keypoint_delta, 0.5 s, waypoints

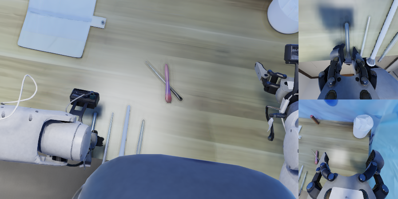R 308 825 216, 0 58 82, 100 2 -2, 121. L -159 1014 58, 7 100 7, 98 -5 -19, 21. Camera 1030, 0 99 16, 100 0 0

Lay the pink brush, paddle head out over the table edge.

L504472504503499499495499505
